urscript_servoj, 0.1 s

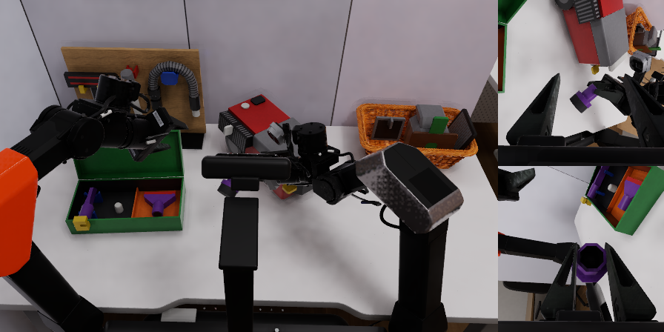R joints 37 107 -54 -36 50 50, 272 23 167, 9 98 -19, 39 -21 -90, 26. L joints -26 82 -82 35 -11 -58, 286 150 257, 60 -53 -60, 14 -67 73, 60. Camera -385 -19 859, 70 2 -71, 3 -100 0
servoj([0.6425, 1.8706, -0.9390, -0.6211, 0.8665, 0.8766]) # right
rq_move(184) # right
servoj([-0.4466, 1.4289, -1.4372, 0.6105, -0.1855, -1.0104]) # left
rq_move(89) # left

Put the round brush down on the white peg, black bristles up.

servoj([0.6833, 1.8876, -0.9191, -0.7935, 0.7527, 1.2728]) # right
rq_move(216) # right
servoj([-0.4536, 1.4114, -1.4258, 0.5789, -0.1891, -1.0293]) # left
